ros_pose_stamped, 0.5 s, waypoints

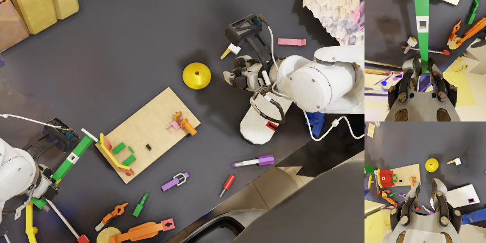R 423 -234 187, 62 23 -75, 1 -96 -28, 29. L 446 229 147, -4 -2 -100, -95 -32 4, 16. Camera 208 46 1001, 22 -15 -96, -56 -83 0
right_pose: {position: {x: 0.4234, y: -0.2340, z: 0.1867}, orientation: {x: -0.935, y: 0.042, z: -0.325, w: 0.136}}
right_gripper: {position: 0.0287}
left_pose: {position: {x: 0.4455, y: 0.2294, z: 0.1475}, orientation: {x: 0.813, y: -0.582, z: -0.009, w: 0.019}}
left_gripper: {position: 0.0162}

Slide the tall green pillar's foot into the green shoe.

right_pose: {position: {x: 0.4230, y: -0.1574, z: 0.1995}, orientation: {x: -0.826, y: 0.234, z: -0.411, w: 0.307}}
right_gripper: {position: 0.0289}
left_pose: {position: {x: 0.4071, y: 0.0533, z: 0.1924}, orientation: {x: 0.926, y: -0.364, z: -0.017, w: 0.099}}
left_gripper: {position: 0.0000}
